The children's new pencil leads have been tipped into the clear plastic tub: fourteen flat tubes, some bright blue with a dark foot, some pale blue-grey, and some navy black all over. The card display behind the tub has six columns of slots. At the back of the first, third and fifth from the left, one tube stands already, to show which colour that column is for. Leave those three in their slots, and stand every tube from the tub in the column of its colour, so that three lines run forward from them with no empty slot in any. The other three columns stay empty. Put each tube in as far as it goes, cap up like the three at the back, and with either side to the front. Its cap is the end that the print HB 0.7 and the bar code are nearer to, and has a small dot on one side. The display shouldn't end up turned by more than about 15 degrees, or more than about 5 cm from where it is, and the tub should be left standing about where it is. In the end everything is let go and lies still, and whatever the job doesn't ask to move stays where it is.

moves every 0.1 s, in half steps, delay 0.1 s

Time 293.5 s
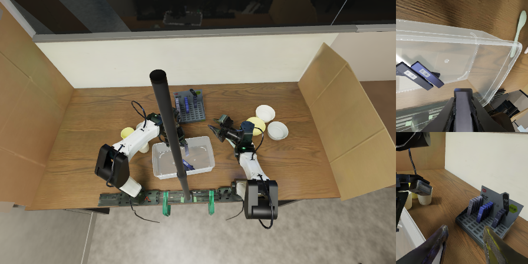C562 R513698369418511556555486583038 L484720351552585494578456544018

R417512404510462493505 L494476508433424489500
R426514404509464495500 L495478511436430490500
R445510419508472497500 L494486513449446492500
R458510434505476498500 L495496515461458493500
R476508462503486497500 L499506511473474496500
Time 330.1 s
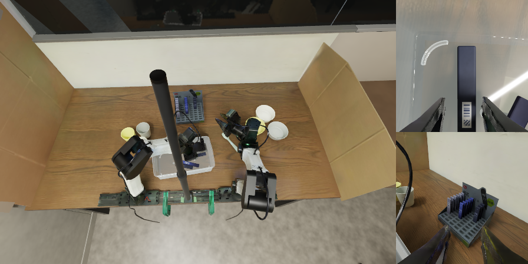C562 R525697379427510568567489574033 L497753350540591511524501403039

L503502499500502500492
L503500497498500499492
L503500497498500499492
L503500497498500499492
L502500496498500499492
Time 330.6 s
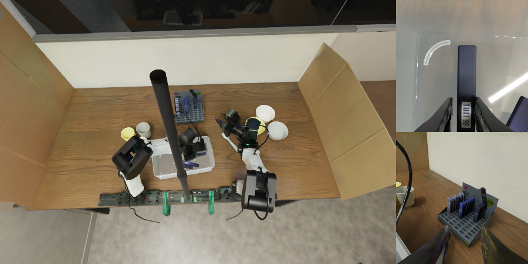C562 R525697379427510568567489574033 L497753350540591512523502403023

L502500496498500499492
L502500496498500499492
L502500496498500499492
L501500498498500499495
L502500496498500499506
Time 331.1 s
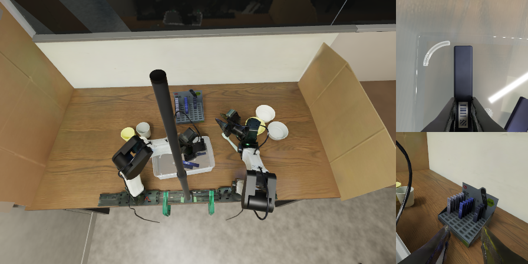C562 R525697379427510568567489574033 L497753350540591512523502403017

hold
hold
L504484502
L505466504502500496500
L494452495497498501500
L482440487495498506500
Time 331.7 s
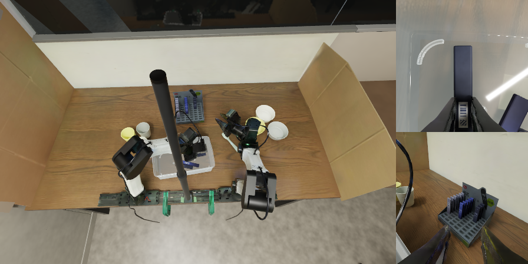C562 R525697379427510568567489574033 L496753348538592508522499402017

L490404493489470495500
L507376508487442481500
L515368525482416472500
L508382530474402470500
L495404529464396472500
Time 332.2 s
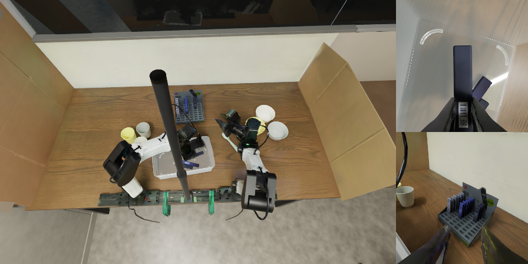C562 R525697379427510568567489574033 L494739343538593502545484412017

L488418530459392474500
L486420531457390474500
L488420530457390474500
L485422528455392475500
L485424528453392474500
